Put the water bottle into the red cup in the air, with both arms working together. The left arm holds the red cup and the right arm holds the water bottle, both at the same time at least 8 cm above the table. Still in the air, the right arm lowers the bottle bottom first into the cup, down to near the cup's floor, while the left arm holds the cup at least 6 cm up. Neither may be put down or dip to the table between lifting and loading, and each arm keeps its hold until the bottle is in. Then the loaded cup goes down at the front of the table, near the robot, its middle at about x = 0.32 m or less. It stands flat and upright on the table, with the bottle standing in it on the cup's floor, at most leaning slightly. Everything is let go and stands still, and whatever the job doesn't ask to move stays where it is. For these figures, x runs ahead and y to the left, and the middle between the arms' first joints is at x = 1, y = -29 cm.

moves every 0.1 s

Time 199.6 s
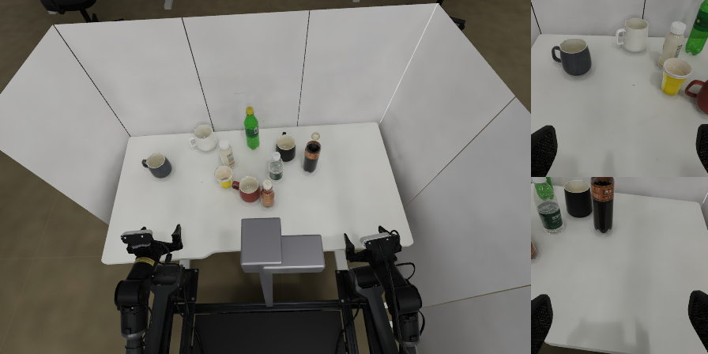C560 R567709321486550585598494520100 L416708324496550586600497507100

R496493510500498500500 L501497513501501500500
R493485520500497500500 L502494527501502500500
R489479530500496501500 L503493539502502501500
R486475536501495501500 L504494545502503501500
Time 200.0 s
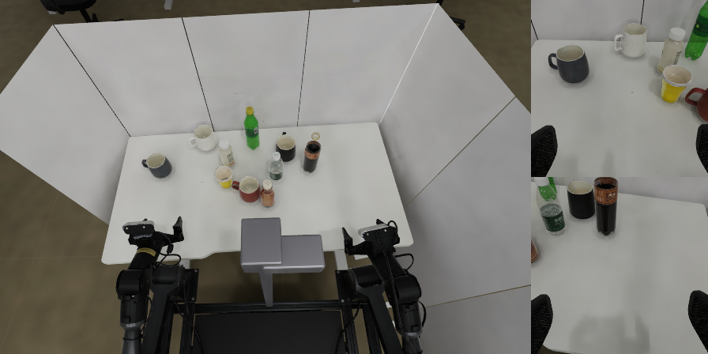C560 R565706327484552584597494523100 L416706332497550587600498505100

R485475538502495502500 L505495547503503501500
R489482527502497501500 L504497533502502500500
R488484527502497502500 L505500533503502500500
R486486531501497501500 L507503536502503500500
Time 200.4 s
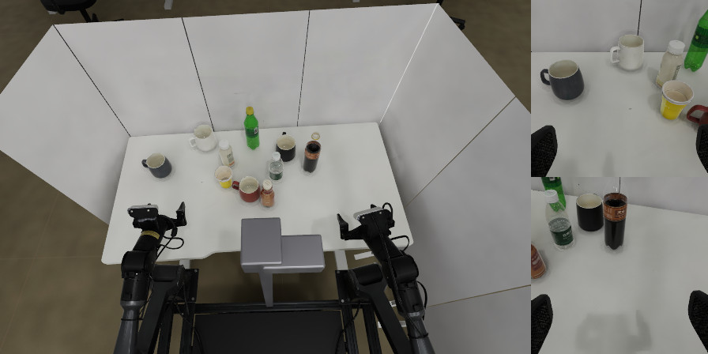C560 R561702336479552583596495527100 L417706343498548588600498503100

R483485537501496501500 L509505543502504500500
R487487528502497501500 L508503531502503500500
R485489528502497501500 L511506531503504501500
R482491531501496501500 L514510533503505501500
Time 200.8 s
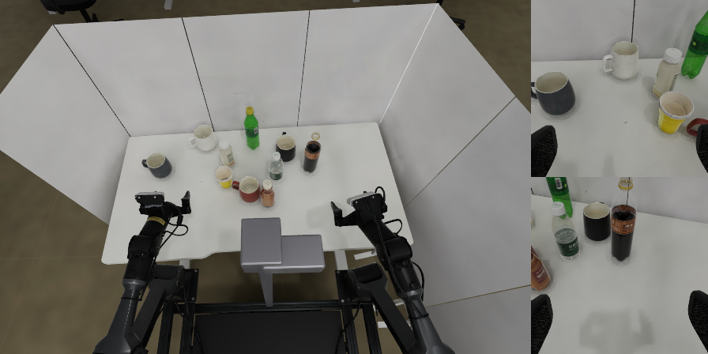C560 R556699345476553581595496531100 L420708354501547588600499500100

R478491537501496501500 L517513539502506500500
R485492528502498501500 L513508528502505500500
R484494528502498501500 L517511525502507500500
R482497531502497501500 L522516526502509500500
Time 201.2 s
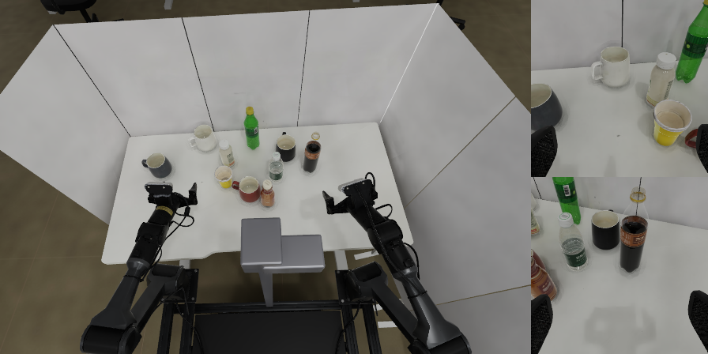C560 R551699354473553580594497534100 L424712364506545589600500494100

R477498537502496501500 L527521530502511500500
R483497527502497501500 L520514521502508500500
R480498526502497501500 L523515517502510500500
R477501528502496501500 L528520515501512500500
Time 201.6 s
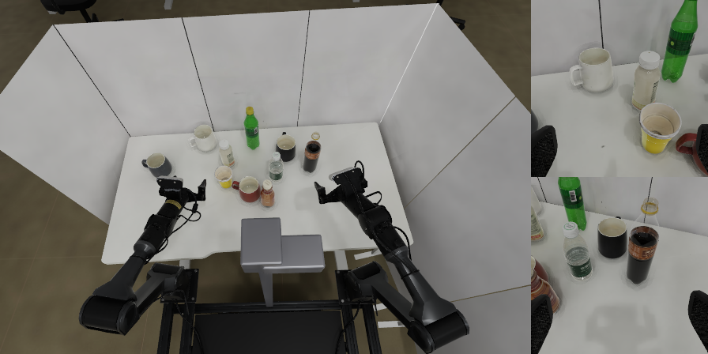C560 R545700363469554579593498537100 L430717371514544589599501484100

R473504533501495501500 L534524517501515500500
R471507534502495501500 L537526512501516499500
R469509534502495501500 L538525508501517499500
R469510532502495502500 L536524504501517499500
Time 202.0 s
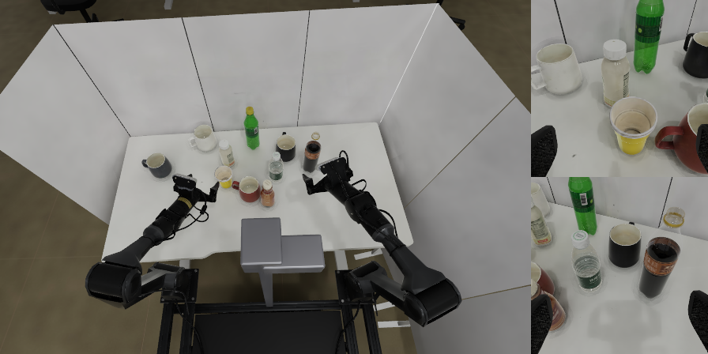C560 R536705373465555576591499542100 L440727375528545585595502468100

R469512530502495501500 L535523500501517499500
R469514529502495501500 L536523496501518499500
R469513527502495501500 L535522494500517499500
R469515525502495501500 L533520492500516499500
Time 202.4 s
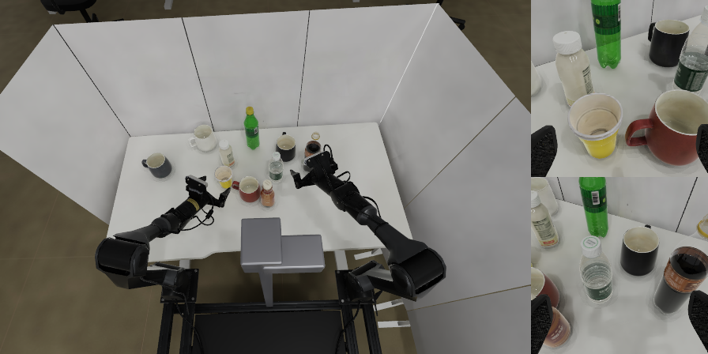C560 R527711381461556574588499547100 L450734375543545579588501452100

R471515521502496501500 L529518490501515500500
R474514518502496501500 L525516489501514500500
R478511515502497501500 L521513490501512500500
R484507512502498501500 L516509492500509500500
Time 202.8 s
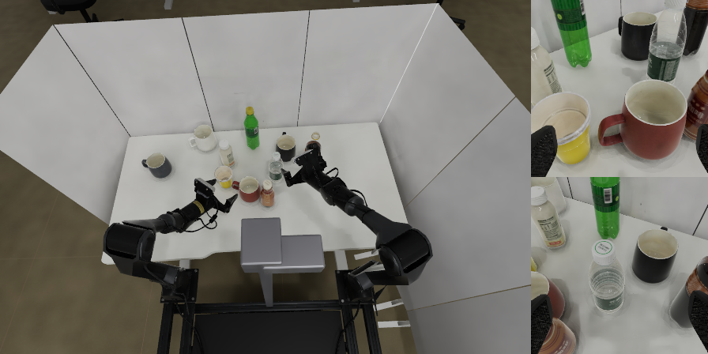C560 R520717386458556572586500550100 L457738373552544573581502441100

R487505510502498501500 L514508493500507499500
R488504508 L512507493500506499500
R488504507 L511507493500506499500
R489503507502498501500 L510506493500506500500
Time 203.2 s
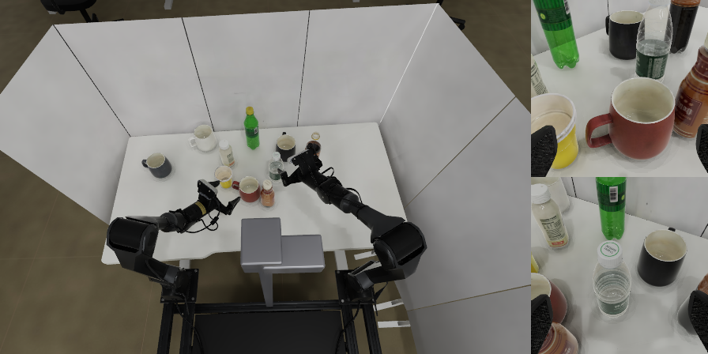C560 R517720388457556571585500552100 L460740371556544570577502437100

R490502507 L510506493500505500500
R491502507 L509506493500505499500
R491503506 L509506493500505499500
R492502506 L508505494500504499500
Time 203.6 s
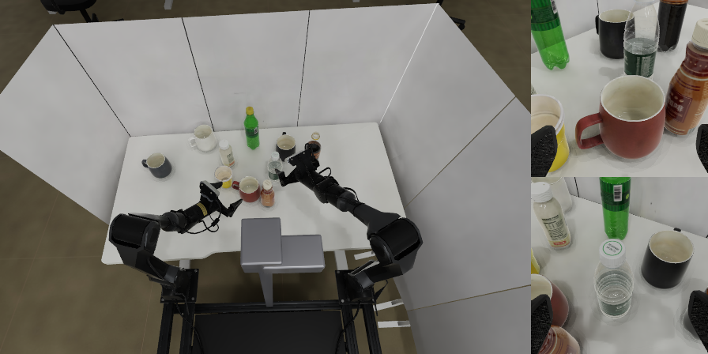C560 R515722389456556571585500553100 L462741370559543568575502433100

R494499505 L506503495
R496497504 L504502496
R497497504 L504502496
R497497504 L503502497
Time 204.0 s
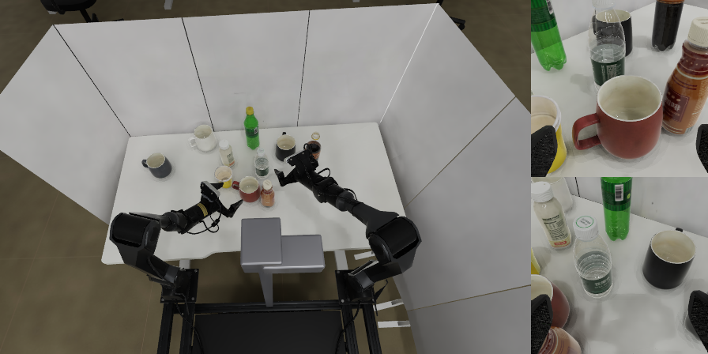C560 R514722389456555571585500553100 L462742370560543567574502433100

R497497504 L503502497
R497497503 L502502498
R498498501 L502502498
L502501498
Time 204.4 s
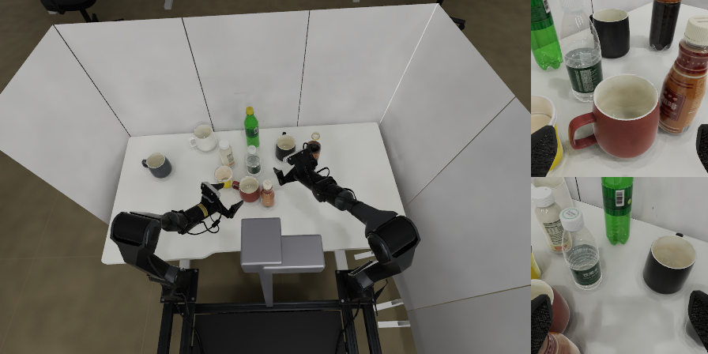C560 R513722390455554571585500553100 L463742369561543567573502432100

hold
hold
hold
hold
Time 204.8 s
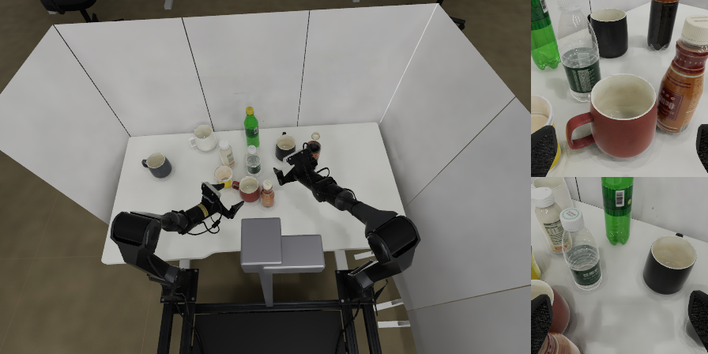C560 R513722390455554571585500553100 L463742369561543566573502432100

R491500505500499500500 L503502505
R481501511500497500500 L507504509
R470501517500496500500 L511506514
R465501520500496500500 L514505519
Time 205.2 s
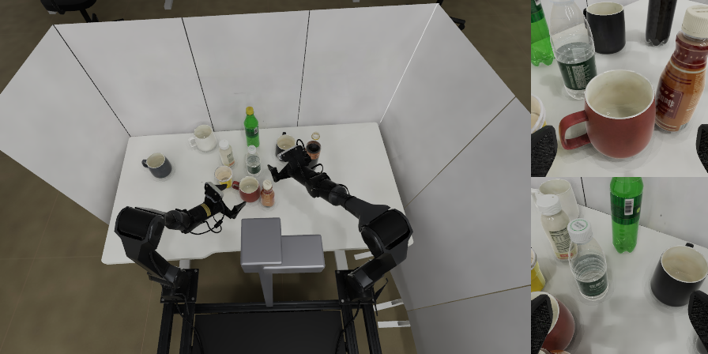C560 R506721394453553571583500556100 L466745370561545565572501431100

R470502516499496499500 L512503518
R470504515498496499500 L512503519501499499494
R468505516498496499500 L513503520501499499494
R472505514498497499500 L512502518
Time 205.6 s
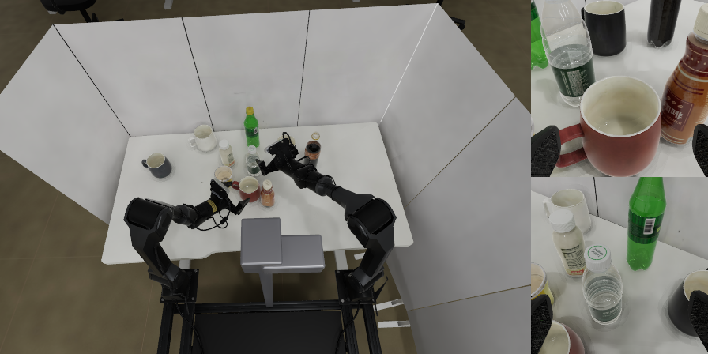C560 R495722401450552569581500559100 L470748375561545565572501431094

R471506515498497499492 L512503517
R470508517498497498492 L512505517
R474507515498498498500 L510504515
R479512514498499498478 L510503515
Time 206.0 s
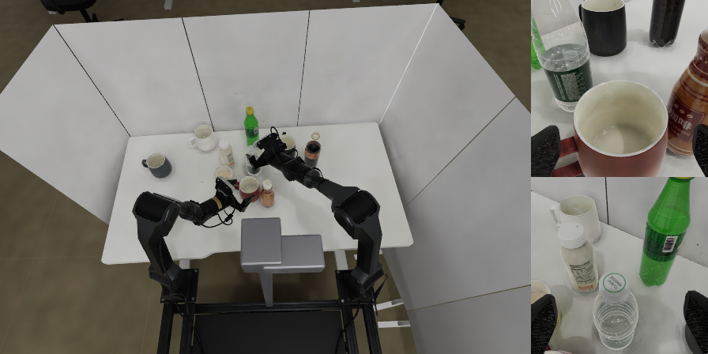C560 R486723407447553567578500562087 L473751378561545565572501431094

R484515513498500498478 L510503514
R490514510498500498489 L508501512
R493513508498500498488 L506500511
R494512507499500498489 L504500510
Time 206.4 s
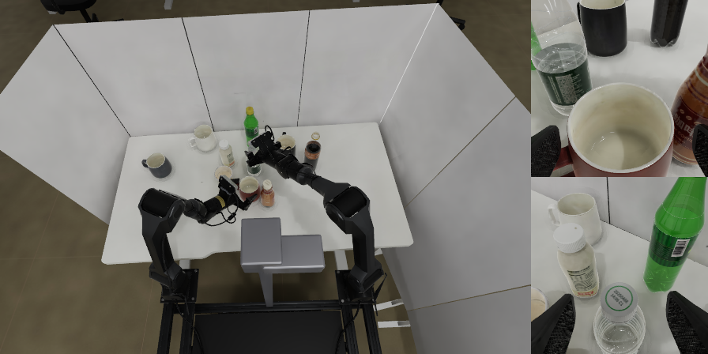C560 R482728411447554566578500562064 L475753380561546565573501431094

R494511507499500499494 L504499509
R495510506 L504499508
R496508505 L504498508
R498504504 L503497507
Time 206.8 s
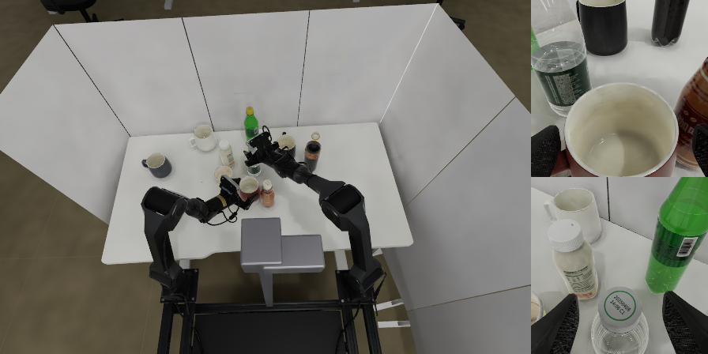C560 R480731413448554566578500562061 L476754381561546565573501431094

R498503504 L503497507
R497503504 L503498507
R497505505 L504498508
R498504504 L503498507
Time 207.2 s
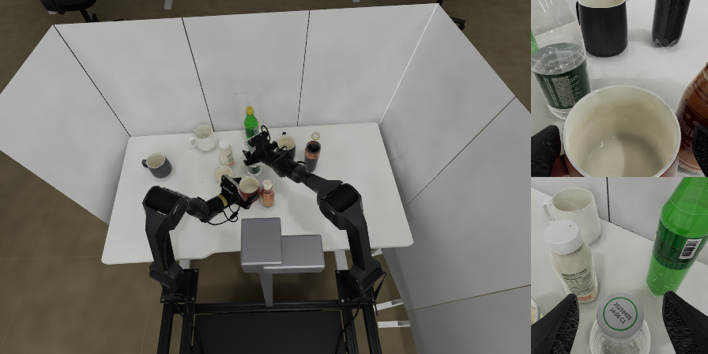C560 R479733415448554566578500562061 L477754382561545565572501431094

R499503502 L502498506
R501500500 L501498505
L501498505
L501498505
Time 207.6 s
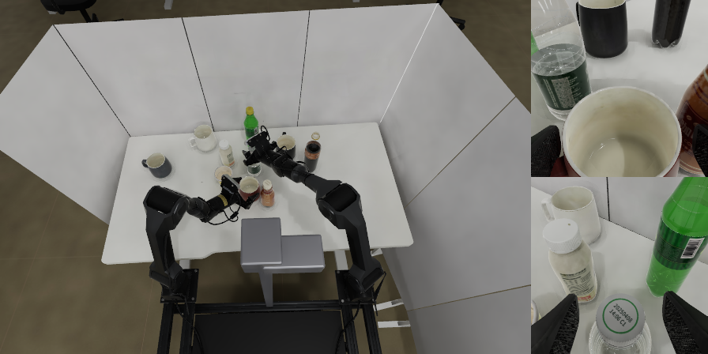C560 R479733415448554566578500562061 L477754383561545565572501431094

L501498505
L501498504
L501498502
hold
